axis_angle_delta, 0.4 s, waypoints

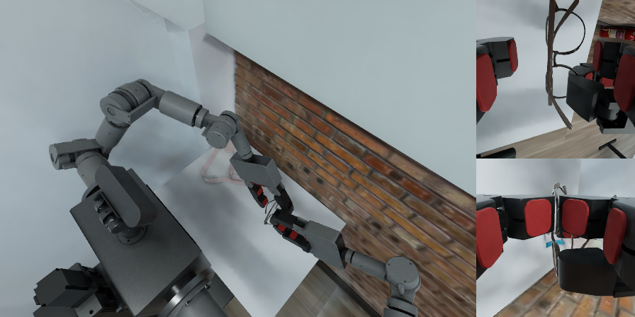R 380 -189 177, -13 84 -53, -4 53 85, 2. L 429 -157 191, 8 -52 -85, 12 -84 53, 106. Camera 86 -283 1106, 37 38 -85, 72 -69 0

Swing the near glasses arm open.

right position: -0.2 0.2 0.0; rotation: -0.02 0.22 0.97 0.3; gripper: 0.0
left position: 0.1 -0.1 -0.4; rotation: -0.96 -0.22 0.19 3.2; gripper: 2.3
